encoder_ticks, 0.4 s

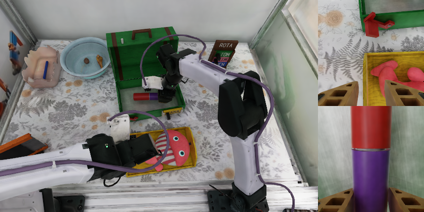R joints 27 130 104 -56 -11 -63, 405 -62 40, 4 25 -97, 100 0 4, 32. L joints -69 84 54 -46 -35 -69, 189 75 108, 58 2 -82, 9 -100 3, 27. Camera -5 1 702, 48 -7 -88, -4 -100 6
2355,3523,3232,1416,1921,1334,32,1265,2999,2657,1525,1653,1259,27

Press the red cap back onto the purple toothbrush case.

2360,3541,3220,1421,1908,1336,22,1264,3003,2655,1502,1654,1250,27
